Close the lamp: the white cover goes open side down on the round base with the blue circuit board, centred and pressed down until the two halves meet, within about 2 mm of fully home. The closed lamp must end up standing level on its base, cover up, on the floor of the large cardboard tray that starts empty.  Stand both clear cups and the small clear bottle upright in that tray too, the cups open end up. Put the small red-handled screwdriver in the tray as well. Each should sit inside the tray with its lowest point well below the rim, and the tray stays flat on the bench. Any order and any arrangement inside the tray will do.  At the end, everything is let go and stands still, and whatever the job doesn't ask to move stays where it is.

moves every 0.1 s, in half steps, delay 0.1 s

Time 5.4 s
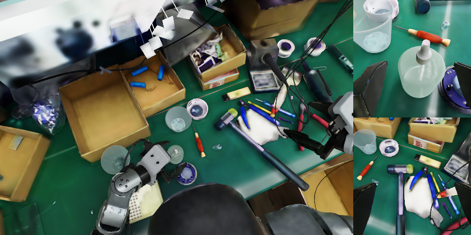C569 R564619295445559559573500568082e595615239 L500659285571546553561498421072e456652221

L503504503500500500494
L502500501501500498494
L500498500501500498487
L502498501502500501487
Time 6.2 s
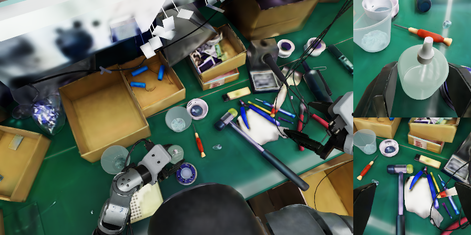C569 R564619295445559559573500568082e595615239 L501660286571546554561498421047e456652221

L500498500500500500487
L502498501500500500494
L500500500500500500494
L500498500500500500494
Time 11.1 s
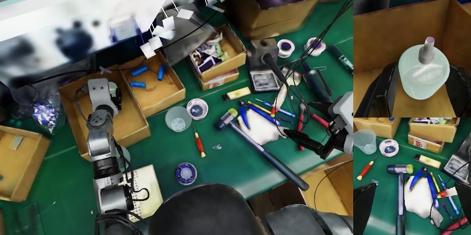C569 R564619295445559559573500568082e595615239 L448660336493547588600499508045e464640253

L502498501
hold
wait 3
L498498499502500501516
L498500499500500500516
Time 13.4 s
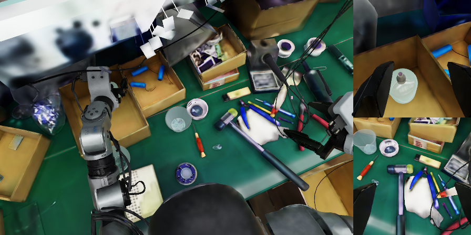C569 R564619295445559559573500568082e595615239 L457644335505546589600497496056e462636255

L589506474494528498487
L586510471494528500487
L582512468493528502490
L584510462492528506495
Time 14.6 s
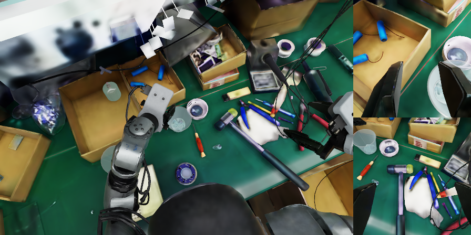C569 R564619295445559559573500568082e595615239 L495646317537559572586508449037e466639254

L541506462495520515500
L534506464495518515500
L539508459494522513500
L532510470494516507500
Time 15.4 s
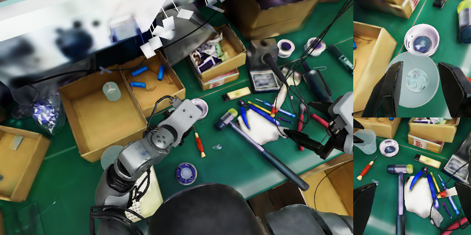C569 R564619295445559559573500568082e595615239 L507647307542566562570520432037e464634257

L510504486498506506500
L510504486498506506500
L510502486498506506500
L507502490497504503500
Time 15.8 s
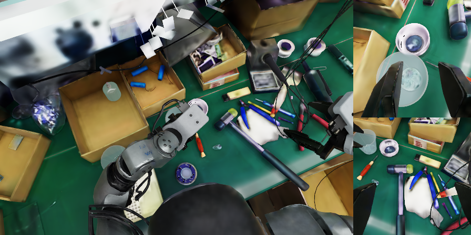C569 R564619295445559559573500568082e595615239 L509648304542568560565523428037e463632258

L504502495
hold
hold
hold
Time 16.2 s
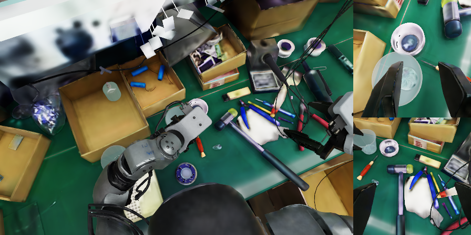C569 R564619295445559559573500568082e595615239 L510648303542569559563524426037e464631258

hold
hold
hold
hold
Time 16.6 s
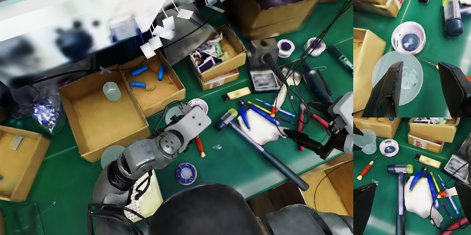C569 R564619295445559559573500568082e595615239 L510648303542570558564523427037e463631258

hold
L500516500
L498530501
L499536502
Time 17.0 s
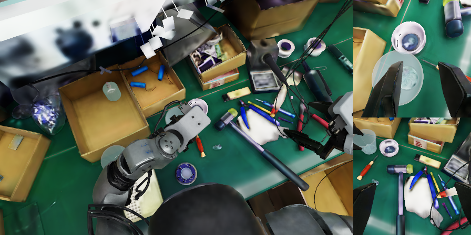C569 R564619295445559559573500568082e595615239 L510649303542570558565522427037e463632258

L501530504e474494488
L503524503e475490493
L501522502
L504520501
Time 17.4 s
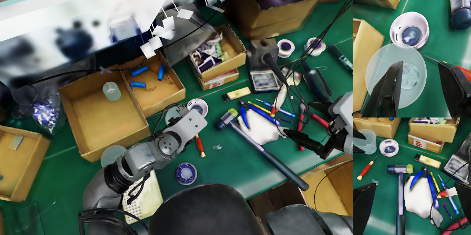C569 R564619295445559559573500568082e595615239 L509654304541570559565523427037e459631255

L499518502
L497518503
L495518503
L495512503502500501494
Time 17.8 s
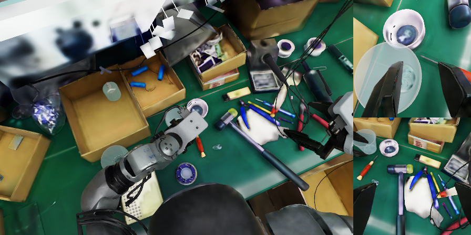C569 R564619295445559559574500568082e595615239 L509657304542570558564522427037e458632255

L497508503502500501494
L499504502502500501487
L500502500500500500487
L498502499500500500487
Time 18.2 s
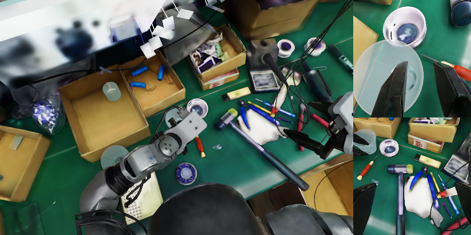C569 R564619295445559559574500568082e595615239 L509658304542569558564523427025e458632254

L498502499500500500488
L500502500500500500490
L500502500500500500493
L500500500500500500495
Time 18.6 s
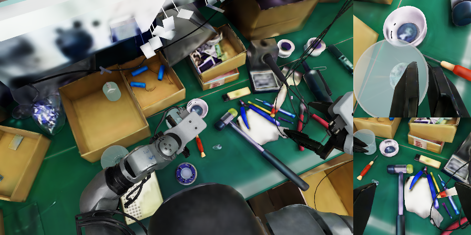C569 R564619295445559559574500568082e595615239 L509658304542569559564523427008e458632254

L501502498499500502495
L499502498499502502495
L501502498498502501504
hold
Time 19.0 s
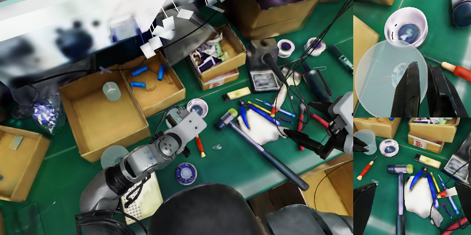C569 R564619295445559559574500568082e595615239 L509658305542569559564523427007e458632254

hold
hold
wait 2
L493470502
L488436505500502500500
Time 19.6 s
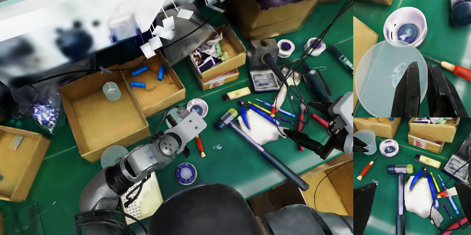C569 R564619295445559559574500568082e595615239 L509658304542570558563523426007e457631255

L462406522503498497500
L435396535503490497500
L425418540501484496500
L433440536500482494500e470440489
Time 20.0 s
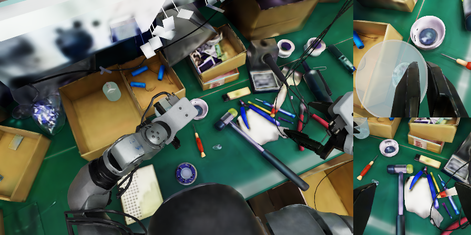C569 R564619295445559559574500568082e595615239 L501644308539570559565524428007e454622256

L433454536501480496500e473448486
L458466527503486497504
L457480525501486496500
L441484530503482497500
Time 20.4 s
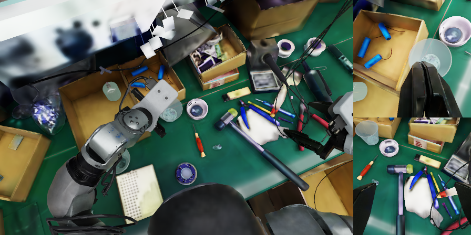C569 R564619295445559559574500568082e595615239 L490638313534571562572523434000e451614255

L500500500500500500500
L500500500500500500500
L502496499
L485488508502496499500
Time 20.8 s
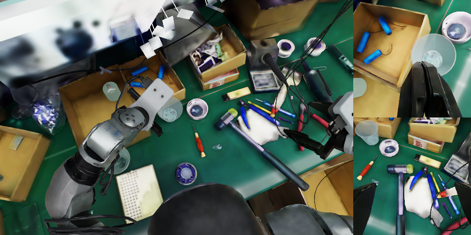C569 R564619295445559559574500568082e595615239 L488639313533573560574521436000e450613255

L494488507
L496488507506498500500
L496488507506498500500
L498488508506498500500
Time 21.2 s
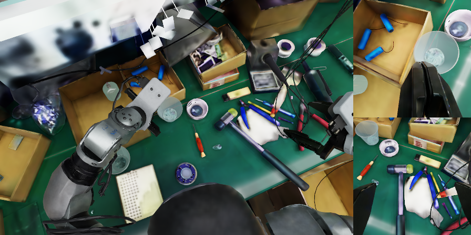C569 R564619295445559559574500568082e595615239 L487639314532573560574520436000e450613254

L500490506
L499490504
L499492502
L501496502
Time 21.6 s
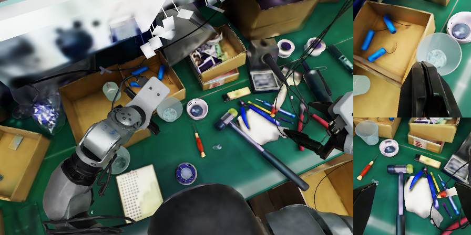C569 R564619295445559559574500568082e595615239 L486638314532572562575521437000e449613254

hold
hold
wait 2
L515512492499512504500
L529522486498526506500
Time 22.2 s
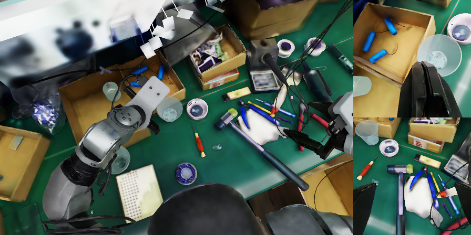C569 R564619295445559559574500568082e595615239 L487638314532571562574522437000e449613254

L541530481497536510500
L539532480497536510500
L527524487496526507500
L522522488496524507520
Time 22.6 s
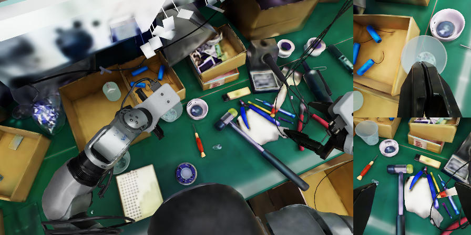C569 R564619295445559559574500568082e595615239 L493642312540573555561523424000e450613254

L522520490496522507520
L522520490496522507513
L517516491496516505500
L511514493496512505517
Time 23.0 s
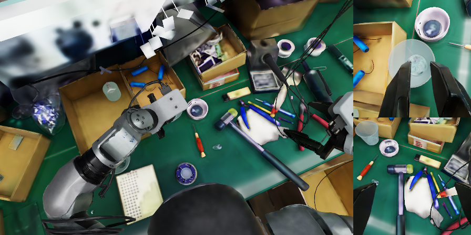C569 R564619295445559559574500568082e595615239 L497644310545576548549524416020e450612255

L511514493496512505517
L512514493496514505509
L512514493496514505500
L512514493496514505500
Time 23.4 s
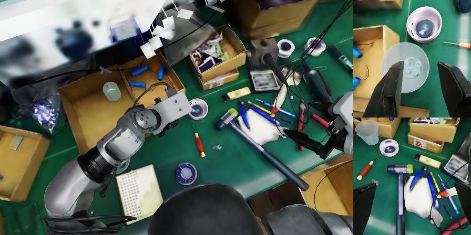C569 R564619295445559559574500568082e595615239 L499646309546578543542524412036e451611256

L507510496497510503500
L503506497
L499504498
L499504498
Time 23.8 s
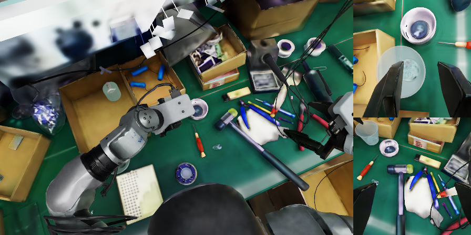C569 R564619295445559559574500568082e595615239 L501647308547579540537524410036e452611256

hold
L498504499
hold
hold
hold
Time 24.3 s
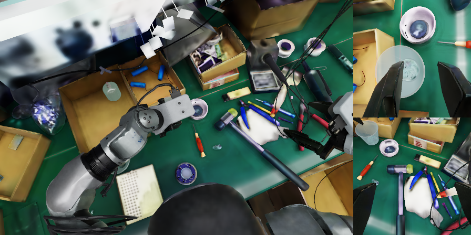C569 R564619295445559559574500568082e595615239 L501647308547579540536524410036e452611256

hold
L498518499
L498532501498500501500
L498538501496502501500
L499532504
L499528502
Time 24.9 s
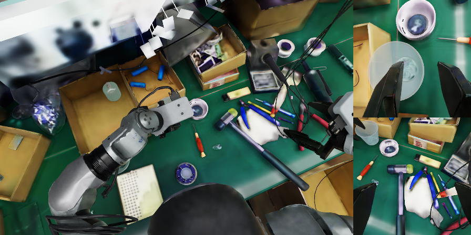C569 R564619295445559559574500568082e595615239 L500652308547580538536522409036e452613256

L501522502
L499518504
L501518502
L499518502
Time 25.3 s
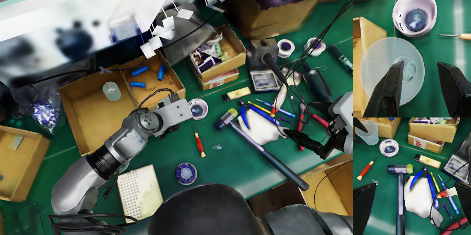C569 R564619295445559559574500568082e595615239 L500656309547580538536522409036e452615256

L501518502
L501512502
L501506502499500502494
L502502501499500502494
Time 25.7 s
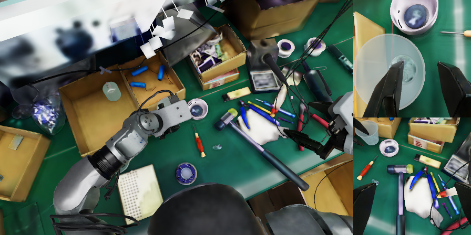C569 R564619295445559559574500568082e595615239 L500659309547580537536521409035e452617256

L502502501500500500487
L500500500500500500487
L502500501500500500487
L500500500500500500489
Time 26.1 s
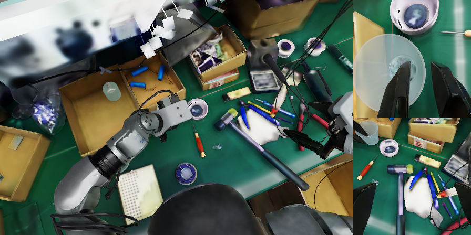C569 R564619295445559559574500568082e595615239 L500659309547580537536521409019e453617256

L500500500500500500491
L500500500500500500493
L500500500500500500495
L500500500500500500495
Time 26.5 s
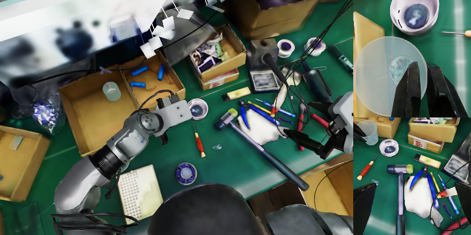C569 R564619295445559559574500568082e595615239 L500659310547580537536522409006e453616256

L501500498500500500495
hold
L500500500500500500504
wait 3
L506472487
L513442477500504500500
L496406484501498498500
L476392497501492498500
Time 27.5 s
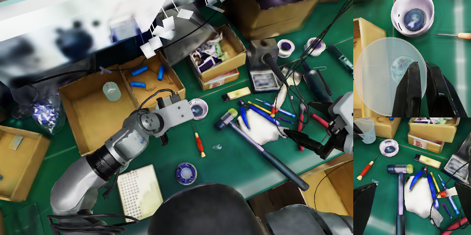C569 R564619295445559559574500568082e595615239 L500653308546581538535523409006e452613256

L452418513499484498500
L443448525497480497500
L432468532499476498500
L423478535500474500500
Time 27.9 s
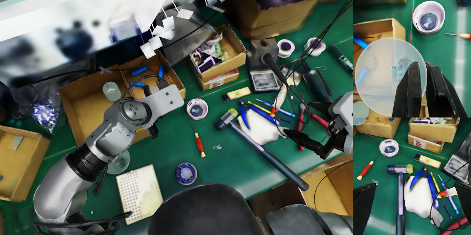C569 R564619295445559559574500568082e595615239 L492639310543580541543521412006e450605254

L419490534500474500500
L417496534502476501500
L445496523502484501500
L442498518502484501500
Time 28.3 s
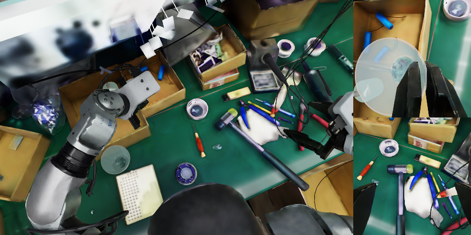C569 R564619295445559559574500568082e595615239 L479637315537580547556521420006e449604253

L432500517499482502500
L415498519501478502500
L440500513501484502500
L440502511502484501500
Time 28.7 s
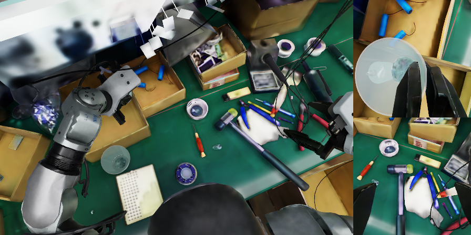C569 R564619295445559559574500568082e595615239 L468637318531580551564521426006e448604252

L431510513500480500500
L414514514500474500500
L441510510499482502500
L443520510499480502500
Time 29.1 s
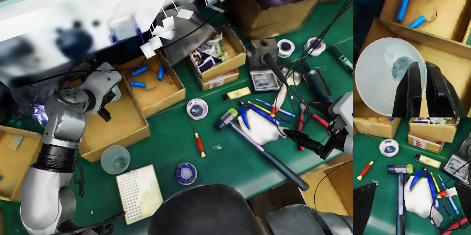C569 R564619295445559559574500568082e595615239 L457639320526580554572521434006e447605251

L437532515499474502500
L430536517501472502500
L444542515501476502500
L457546512501482502500
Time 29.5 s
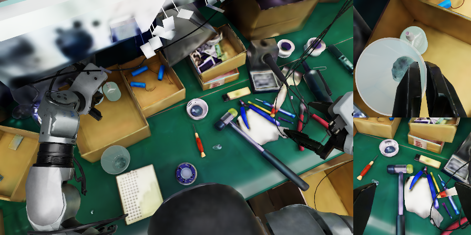C569 R564619295445559559574500568082e595615239 L447644322518581557581521445006e448607252

L472544510501488502500
L477532508503490503500
L481522507501492502500
L490518505
